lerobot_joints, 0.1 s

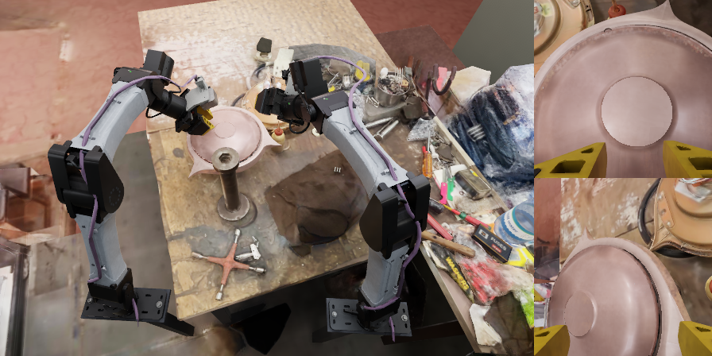R joints 26 112 108 -39 -14 33, 465 -35 244, 53 53 -65, 17 -83 -54, 60. L joints -9 118 113 -63 41 60, 447 133 197, 18 -69 -70, -97 -23 -2, 32. Camera -112 -40 874, 50 1 -87, 5 -100 2
{"right_j1.pos": 26.2, "right_j2.pos": 111.6, "right_j3.pos": 107.9, "right_j4.pos": -38.6, "right_j5.pos": -14.3, "right_j6.pos": 32.9, "right_grip.pos": 64, "left_j1.pos": -8.9, "left_j2.pos": 118.3, "left_j3.pos": 113.2, "left_j4.pos": -63.0, "left_j5.pos": 40.8, "left_j6.pos": 60.0, "left_grip.pos": 33}

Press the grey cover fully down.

{"right_j1.pos": 24.9, "right_j2.pos": 105.0, "right_j3.pos": 98.9, "right_j4.pos": -32.1, "right_j5.pos": -18.7, "right_j6.pos": 18.4, "right_grip.pos": 66, "left_j1.pos": -8.2, "left_j2.pos": 125.3, "left_j3.pos": 122.3, "left_j4.pos": -72.6, "left_j5.pos": 43.5, "left_j6.pos": 68.2, "left_grip.pos": 34}
